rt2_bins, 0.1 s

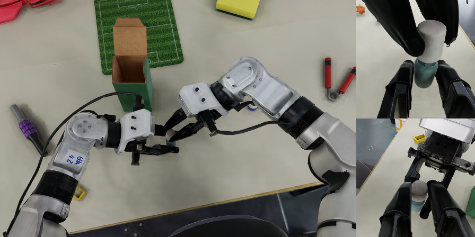R 283 3 110, -27 84 -47, 95 32 2, 18. L 281 4 65, -16 -91 -39, -98 17 1, 20. Camera 103 28 672, 34 -7 -94, -20 -98 0

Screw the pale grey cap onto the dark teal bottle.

0 128 128 127 128 128 128 255 128 128 128 128 128 128 255
